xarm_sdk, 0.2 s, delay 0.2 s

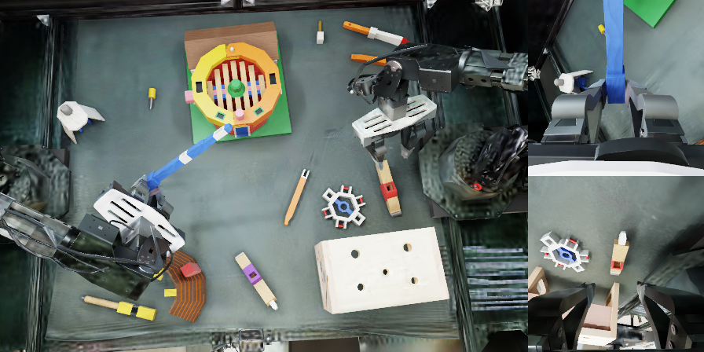R 17 -289 103, -48 -12 -87, 35 -94 -6, 48. L -29 164 172, 71 16 -69, -49 -59 -64, 17. Camera -191 -26 901, 23 -2 -97, -5 -100 0
right.set_servo_cartesian([17.0, -288.8, 102.8, -175.9, 29.7, 22.5])
right.set_gripper_position(643)
left.set_servo_cartesian([-28.7, 163.5, 172.3, -137.1, -20.1, -57.2])
left.set_gripper_position(233)

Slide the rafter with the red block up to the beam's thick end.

right.set_servo_cartesian([3.8, -297.4, 58.6, -179.6, 33.3, 14.2])
right.set_gripper_position(647)
left.set_servo_cartesian([3.6, 118.4, 201.2, -123.6, -29.9, -61.1])
left.set_gripper_position(0)
